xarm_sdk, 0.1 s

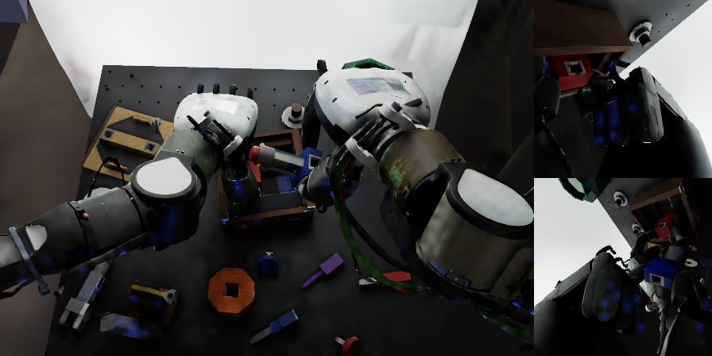R 441 -66 198, 8 77 -64, -100 8 -2, 32, tips 40 99 67, 43 41 73, 23 74 2, 36 73 -13, 47 71 -29. L 507 5 63, 0 -57 -82, 99 9 -6, 32, tips 35 -100 77, 32 -40 80, 25 -73 17, 41 -70 5, 56 -67 -8. Camera 165 -14 701, 46 -1 -89, -2 -100 0
right.set_servo_cartesian([440.5, -65.8, 198.3, -178.0, 50.4, -93.2])
right.set_gripper_position(282)
right.move_thumb(40.2, 98.9, 66.6)
right.move_index(42.5, 40.7, 72.8)
right.move_middle(22.8, 74.1, 1.9)
right.move_ring(35.9, 73.0, -13.0)
right.move_little(47.2, 70.9, -29.0)
left.set_servo_cartesian([507.0, 5.1, 62.8, -175.5, 34.2, 97.8])
left.set_gripper_position(289)
left.move_thumb(34.6, -100.0, 76.8)
left.move_index(32.0, -39.6, 79.7)
left.move_middle(25.5, -73.2, 16.8)
left.move_ring(40.7, -69.8, 4.8)
left.move_little(56.5, -66.7, -7.5)

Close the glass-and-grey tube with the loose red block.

right.set_servo_cartesian([440.5, -65.9, 198.2, -178.0, 50.4, -93.2])
right.set_gripper_position(0)
right.move_thumb(40.4, 98.8, 66.3)
right.move_index(42.5, 40.5, 72.8)
left.set_servo_cartesian([507.9, 6.0, 67.4, -175.7, 34.3, 98.0])
left.set_gripper_position(0)
